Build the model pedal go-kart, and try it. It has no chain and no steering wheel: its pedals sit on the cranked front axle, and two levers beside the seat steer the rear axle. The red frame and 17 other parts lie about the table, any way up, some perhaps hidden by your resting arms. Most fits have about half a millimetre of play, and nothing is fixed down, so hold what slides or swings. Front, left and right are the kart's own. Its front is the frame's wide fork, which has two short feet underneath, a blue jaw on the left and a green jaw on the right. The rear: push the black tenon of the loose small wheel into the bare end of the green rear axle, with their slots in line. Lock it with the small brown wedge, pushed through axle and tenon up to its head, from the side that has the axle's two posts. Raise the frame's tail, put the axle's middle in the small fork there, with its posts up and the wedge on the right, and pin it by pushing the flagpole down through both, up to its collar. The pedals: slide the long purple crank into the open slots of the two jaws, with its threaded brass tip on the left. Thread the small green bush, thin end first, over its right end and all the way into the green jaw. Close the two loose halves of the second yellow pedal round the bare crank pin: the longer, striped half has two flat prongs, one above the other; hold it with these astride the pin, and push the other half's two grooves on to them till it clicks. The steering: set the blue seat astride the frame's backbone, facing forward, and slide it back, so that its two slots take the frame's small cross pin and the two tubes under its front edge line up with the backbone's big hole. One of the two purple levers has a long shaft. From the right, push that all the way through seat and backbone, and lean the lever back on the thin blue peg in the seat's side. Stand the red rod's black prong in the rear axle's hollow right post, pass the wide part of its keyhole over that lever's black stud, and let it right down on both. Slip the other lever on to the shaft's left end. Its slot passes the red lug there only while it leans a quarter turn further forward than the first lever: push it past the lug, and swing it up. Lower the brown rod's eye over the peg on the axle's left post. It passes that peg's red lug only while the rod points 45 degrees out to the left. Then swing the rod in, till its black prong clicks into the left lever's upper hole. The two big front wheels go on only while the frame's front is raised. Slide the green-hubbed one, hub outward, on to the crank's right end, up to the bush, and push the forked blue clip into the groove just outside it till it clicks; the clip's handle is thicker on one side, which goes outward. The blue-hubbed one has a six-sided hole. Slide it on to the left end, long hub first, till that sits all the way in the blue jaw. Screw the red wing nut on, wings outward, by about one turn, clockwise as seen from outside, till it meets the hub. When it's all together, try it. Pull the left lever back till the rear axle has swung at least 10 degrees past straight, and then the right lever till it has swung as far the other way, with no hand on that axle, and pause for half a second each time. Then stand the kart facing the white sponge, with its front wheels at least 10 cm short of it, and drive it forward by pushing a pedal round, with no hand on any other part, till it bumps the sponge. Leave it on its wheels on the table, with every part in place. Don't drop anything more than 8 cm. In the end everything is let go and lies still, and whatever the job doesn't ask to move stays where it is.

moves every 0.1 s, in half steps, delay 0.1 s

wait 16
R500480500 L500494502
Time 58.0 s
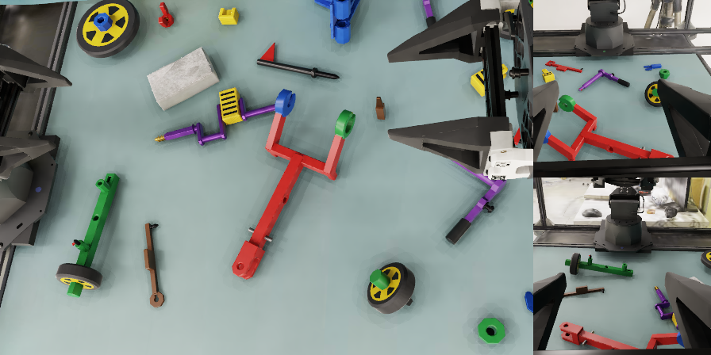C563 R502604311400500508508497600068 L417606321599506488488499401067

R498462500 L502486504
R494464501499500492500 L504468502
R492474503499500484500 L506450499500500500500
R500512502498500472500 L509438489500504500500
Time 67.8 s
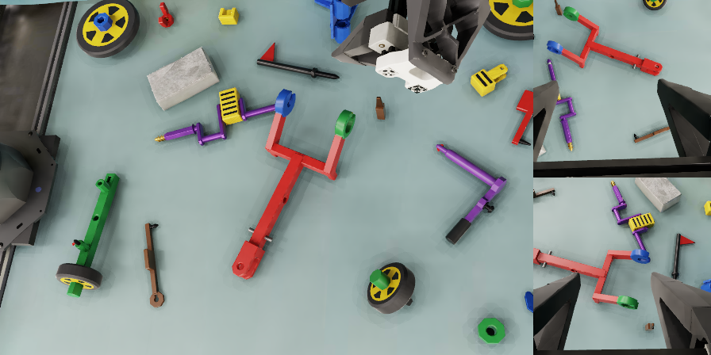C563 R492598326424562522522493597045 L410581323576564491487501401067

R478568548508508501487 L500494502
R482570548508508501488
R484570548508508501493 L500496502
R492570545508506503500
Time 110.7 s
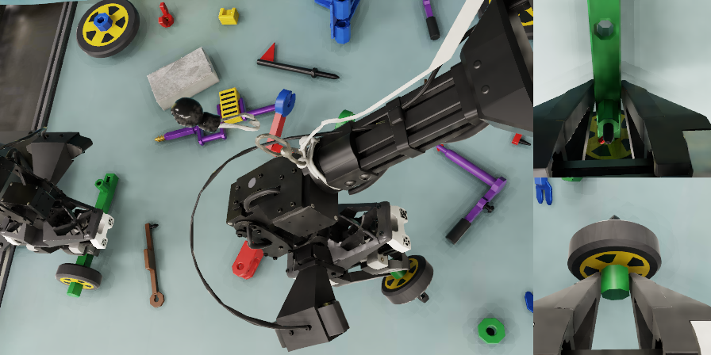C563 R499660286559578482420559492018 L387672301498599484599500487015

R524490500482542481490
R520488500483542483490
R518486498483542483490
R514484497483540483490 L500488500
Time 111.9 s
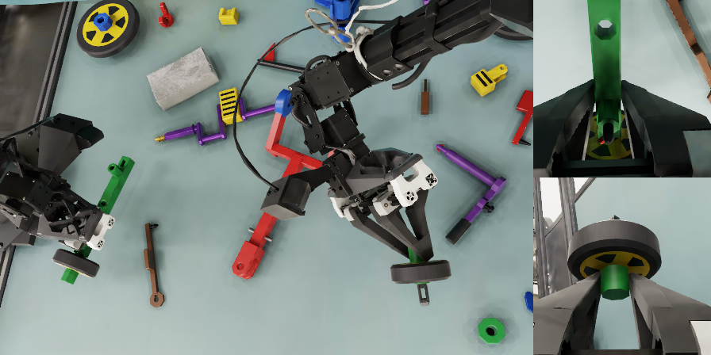C563 R505652287540546421446582521018 L393663304497600493592500462015

R491482507479542484490 L557486529516540495490
R487482509479540486490 L559484531516540497490
R485482511479540486490 L561482533518538496490
R483484515479542486490 L561482535518538498490
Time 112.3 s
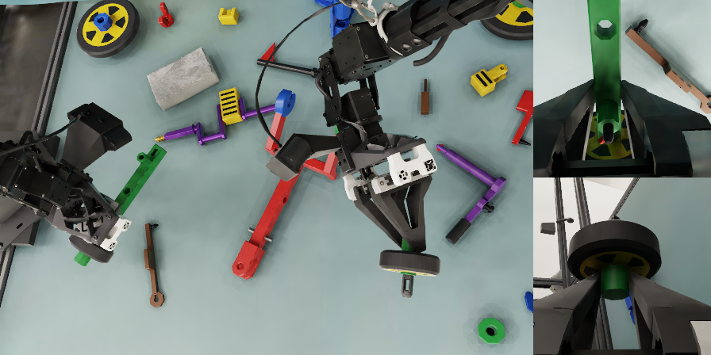C563 R503649288522533408459588522018 L402662309498600504579504439015

R483484517477542486490 L561480537518538498490
R482486522477542486490 L564480541518538498490
R482486524479542488490 L564478541520538500490
R482488528479542486490 L564478545520536500490
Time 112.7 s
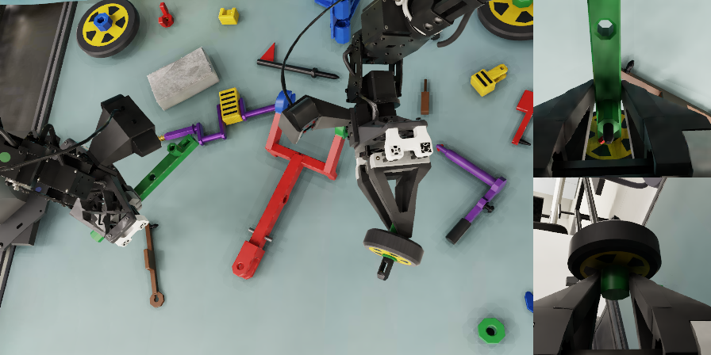C563 R500646292500521402470593520018 L410660315499599515562512422015

R480490530477542488490 L562476543520536502490
R481492534477542488490 L564476547520536502490
R481494536477542488490 L564474549522536504490
R481498540477542486490 L565472551522534504490
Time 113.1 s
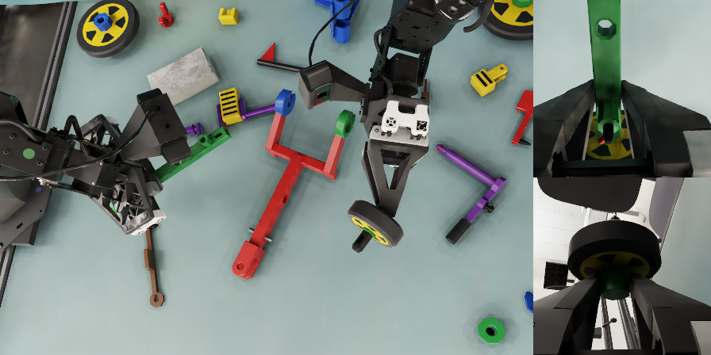C563 R497643298476509403480597514018 L419657321501596527540524412015

R484500542477540486490 L563470551523534506490
R486504545477540486490 L563468553523534506490
R486506547477542486490 L563466555525534508490
R488508551477542486490 L561466555525530508490
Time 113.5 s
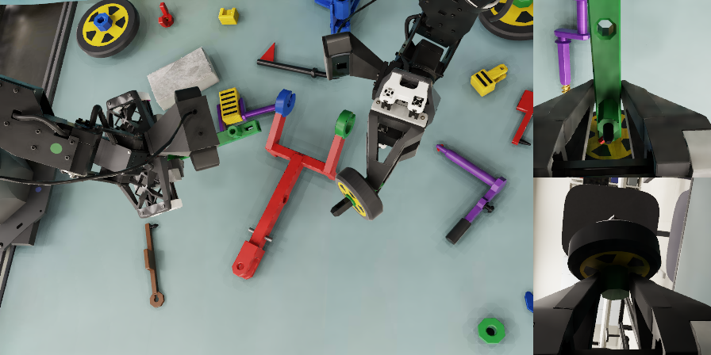C563 R494641306453500412488599507018 L428654329502592539517539409015

R491510553477542488490 L559464553525528508490
R495512555477542488490 L552466548521524506490
R497514556475542486490 L546468544519520506490
R499516558475542486490 L537472537514514503490
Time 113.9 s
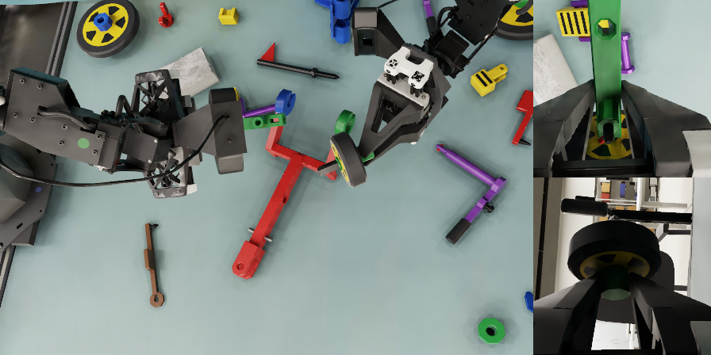C563 R492641315432494427494600498018 L436651336503586551497551414015

R503516558475542488490 L531472529512510501490
R505518558477540488490 L524476522506504497490
R506520552479536488490 L515480515
R505518536483526491490 L513482511501498494490
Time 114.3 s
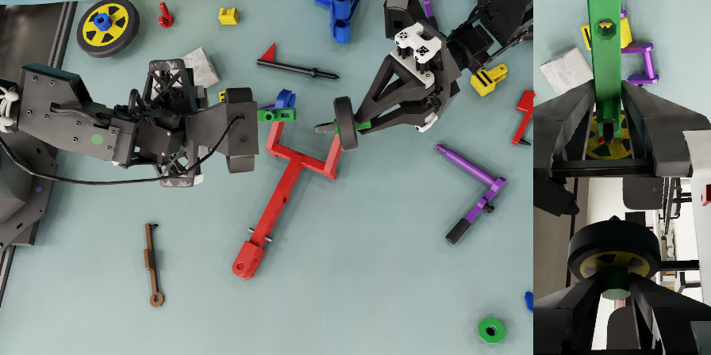C563 R492642326416491447497599487018 L439650339503583555489555417015

R502516526485520493490 L513482509
R500516522485516493490 L513482509
R500516522485516493490 L513482509501500494490
R501516514490510495490 L511484509
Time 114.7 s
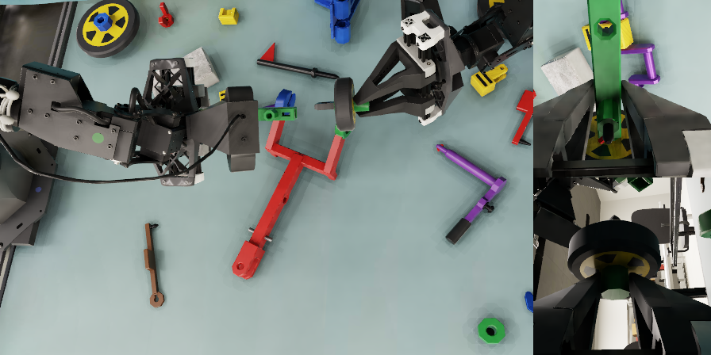C563 R492643332409490459498598482018 L439649340503583555489555417015

R496516504492504497490 L511484509
R490514501492502497490 L511482509
R486512499494500497490 L511482509
R482512498494498497490 L511482509
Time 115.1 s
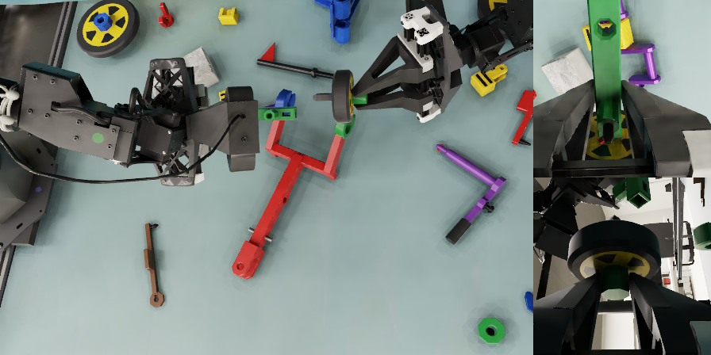C563 R491644334407490464498598479018 L439649340503583555489555417015

R482512496 L511482509501498494490
R488510495 L511484509
R492510497 L511484507
R494510495 L508486505
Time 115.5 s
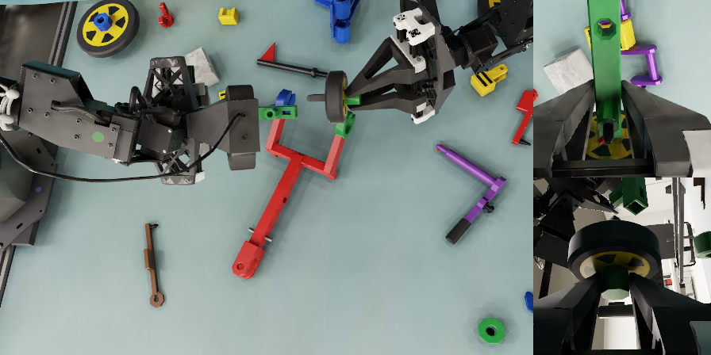C563 R489644335407490464498598478018 L440649340504583555489555417015

R496512494 L508486505
R496510494 L508486505
R496510494 L508486505
R496510494 L506490505
R496510494 L502492504
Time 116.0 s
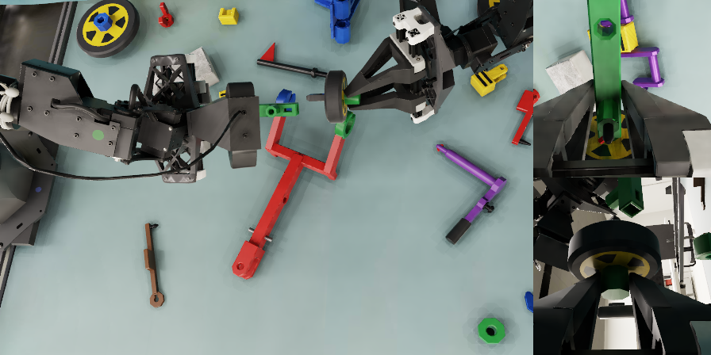C563 R489644335407490465498598478018 L440648340504583556490556418015

R496510494 L502494502
R496510494 L502494500
R496510494 L502494500
R496510494 L502494500
R496510494 L502494500
R497506494 L502494500
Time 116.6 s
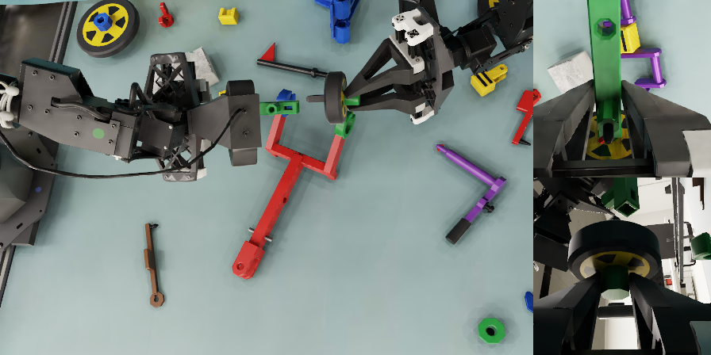C563 R489644334407490464498598478018 L441648341504583556490556418015

R498504496 L502494500
hold
hold
hold
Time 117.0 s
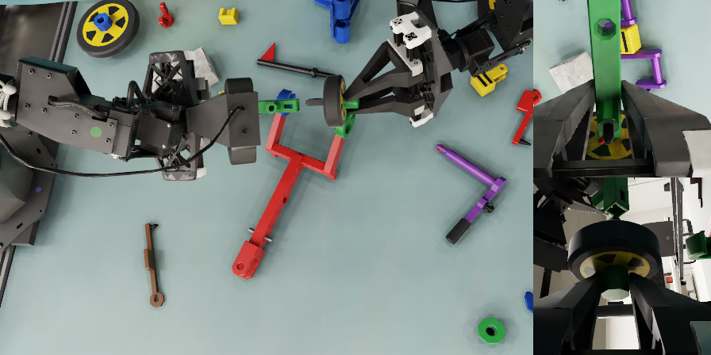C563 R489645334407490463499597477018 L441647341505583556491556418015

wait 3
R498494504506502501490
R495492506512502501490
R489480511524504502490
R485470517535506505490
R484460521541508507490
R482454524543510508490
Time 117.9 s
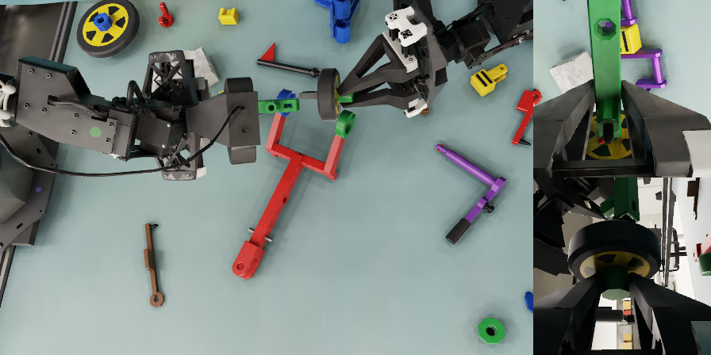C563 R487642336407494465498599490018 L441647341505583556491556418015

R482448524545512508490
R482446526547512508490
R484442525547514508490
R486440527547514510490
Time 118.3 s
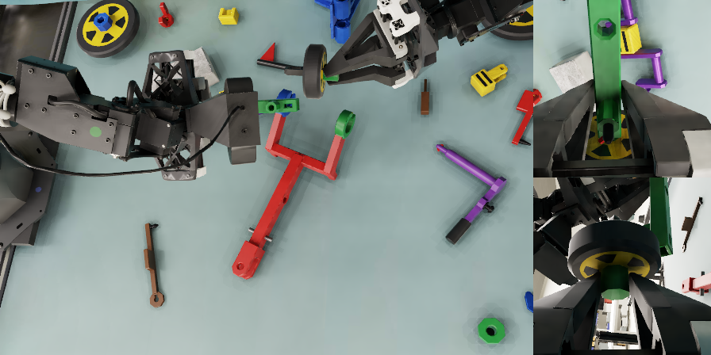C563 R484635339405499470494599516018 L441647341505583556491556418015

R488442523545514508490
R488446521545514506490
R489454517547514504490
R491460513546514502490
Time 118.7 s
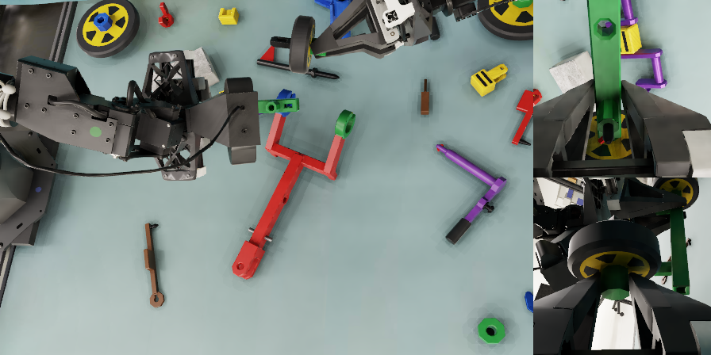C563 R482626343403503477493591542018 L441647341505583556491556418015

R495474508546514498490
R496486502544512494490
R499506494541510488490
R505524490541510484490
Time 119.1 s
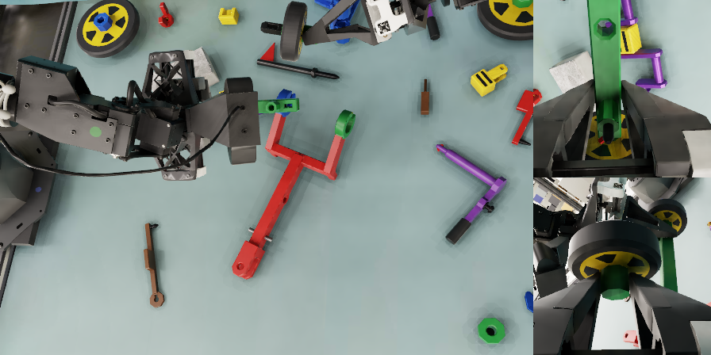C563 R481622343402509486498575566018 L441647341505583556491556418015

R510544481538506479490
R514558479536504475490
R518566476534500473490
R520566476532500473490
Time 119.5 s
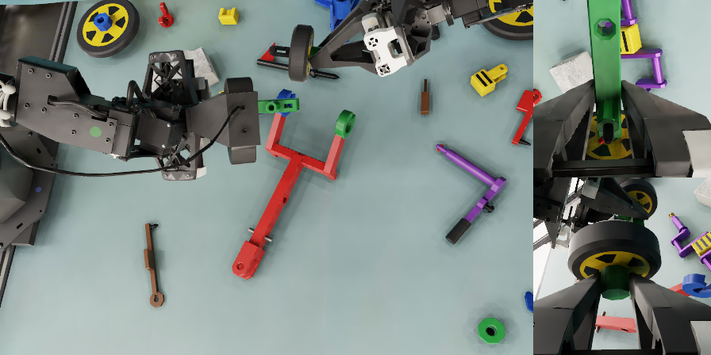C563 R482630340403524492508557582018 L441647341505583556491556418015

R517548483520500480490
R517540487517500485490
R517536488517498485490
R519536488517498485490
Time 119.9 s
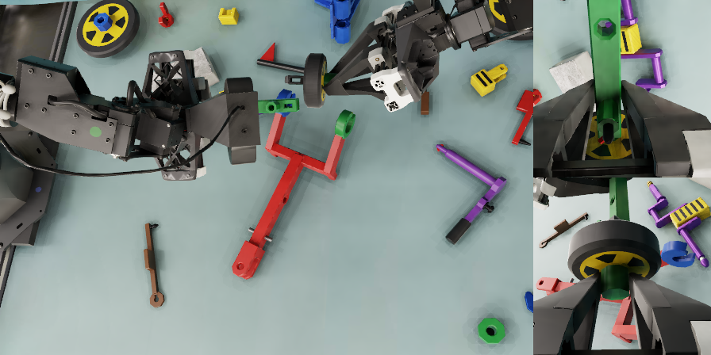C563 R484638337407536495512543590018 L441647341505583556491556418015

R513524491509500489490
R511522493507500491490
R512520495507500491490
R514522495509498491490
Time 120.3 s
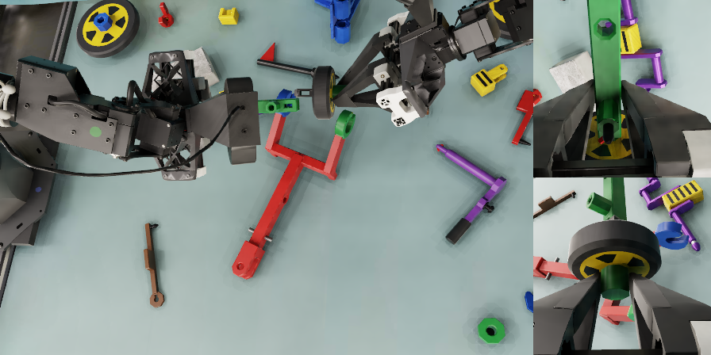C563 R486643335409542497513535593018 L441647341505583556491556418015

R512518495509498491490
R510514495505500494490
R510514495503500494490
R512516495505500494490
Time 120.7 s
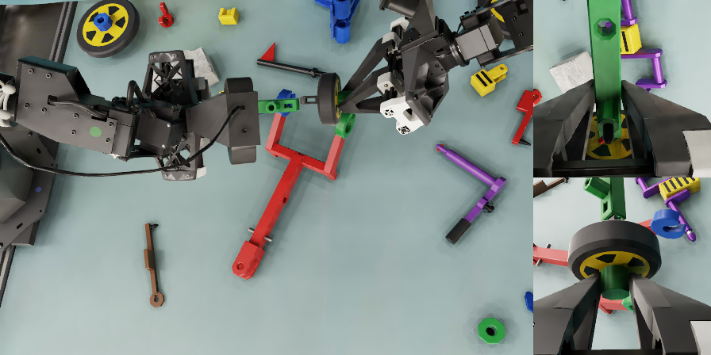C563 R487645334411546498513530594018 L441647341505583556491556418015

R512516495505498494490
R508510495
R506508499
R506506499
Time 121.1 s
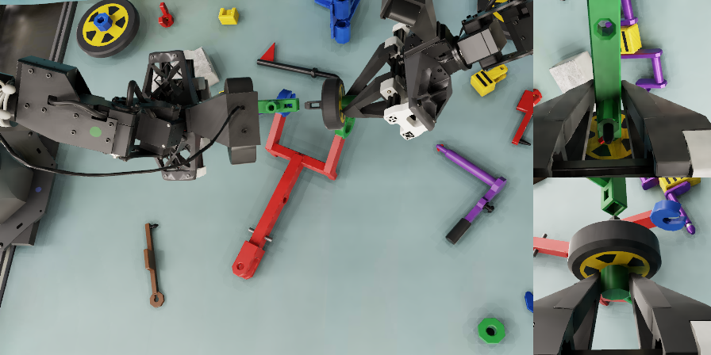C563 R488646334412548498513528595018 L441647341505583556491556418015

R506506499
R506506499
R504504502
R504504502
R504504502
R504504502
R504504502
R504504502
R504504502
R504504502
R504504502
R500504502
R498504502
R492500503500500502490
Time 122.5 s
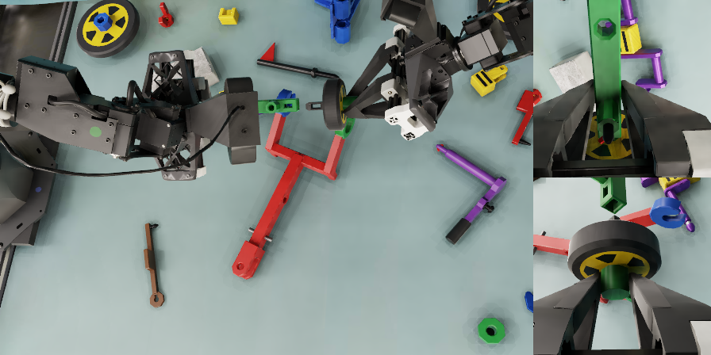C563 R488647334413549498513527595018 L441647341505583556491556418015

R488498503
R488498501498498504490
R484494503
R486494503
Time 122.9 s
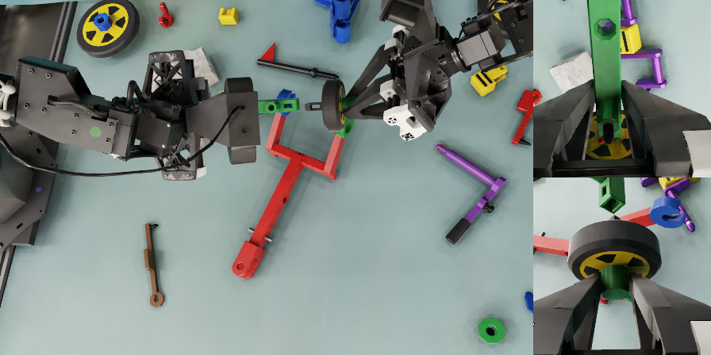C563 R488647334412548498513528595018 L441647341505583556491556418015

R488494505
R490494503
R490494503
R490494503
R490492503
R492494503
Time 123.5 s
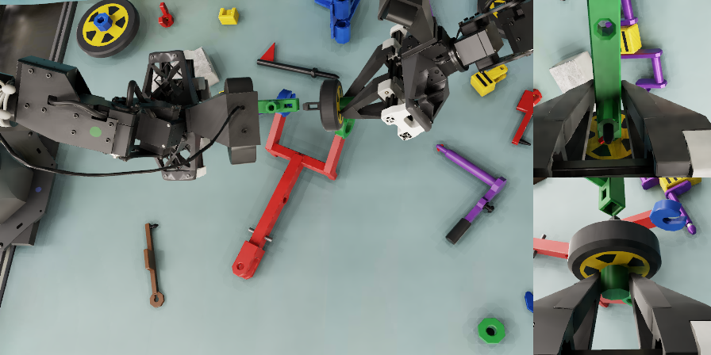C563 R487647334412548497513528595018 L441647341505583556491556418015

R494496503
R494496503
R494496503
R494496503
R496498500
R496498500
R496496500
R496498502
R496496502
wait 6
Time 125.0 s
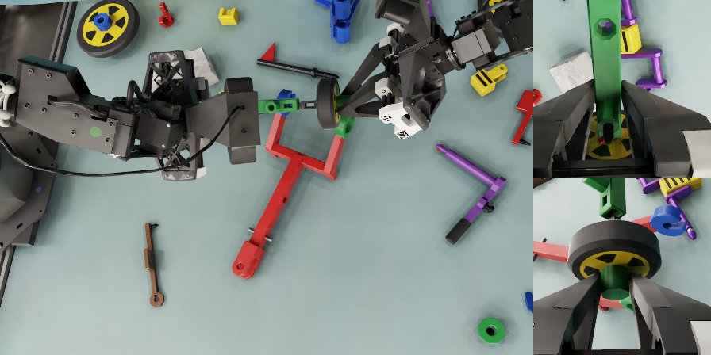C563 R486647334412547497512528595018 L441647341505583556491556418015

hold
hold
hold
R500498498
R500498498
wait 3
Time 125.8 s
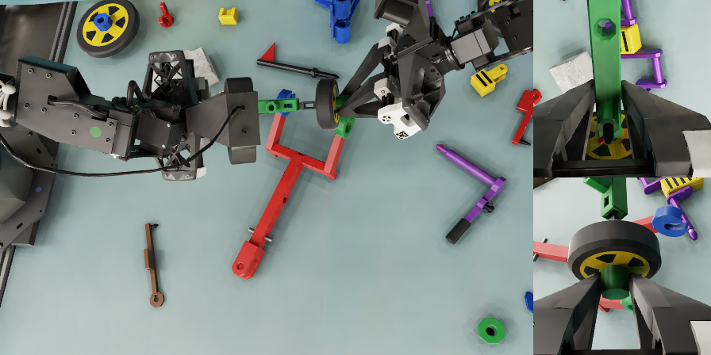C563 R486647334412547497512528595018 L441647341505583556491556418015

hold
hold
R500498502
hold
R500498504
R500498504
R500498504
R500498504
R500496502
R500498504
hold
R500498504
hold
R500498504
R500498504
R500498504
R500498504
R500498504
R500498504
R500498504
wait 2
R500498504498502502490
R501498506
R501500506
R503502506
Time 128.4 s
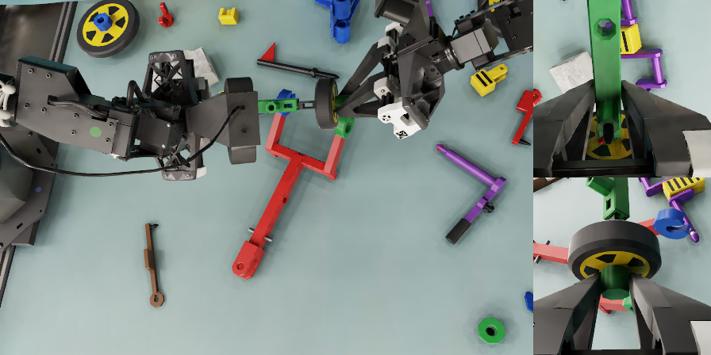C563 R486646334411546497511529595018 L441647341505583556491556418015

R502502504
R502502504
R500502502
R500502502
R500502502
R500502502
R500502502
R502502504
R502502502
R502502502
R500502502
hold
hold
hold
R502504502
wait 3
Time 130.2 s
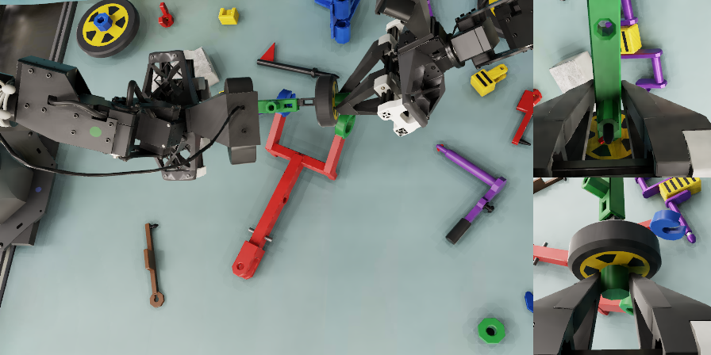C563 R486646335411546497512529595018 L441647341505583556491556418015

hold
R500502496
R501502492500498498490
R499502494
R499502494
R500500496
R499502494
R500500496
R500500496
R500500496
R500500496
R500500496
R500500496
R500500496
R500500496
R500500496
R500500496
R500498496
R500502496
R498500496
R496498496
R494498495
R492498495
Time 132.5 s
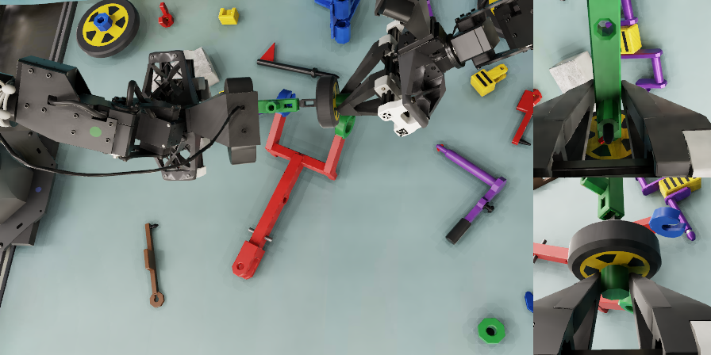C563 R486646335412547497512529595018 L441647341505583556491556418015

R492498495
R492500495
R492500497
R492500497
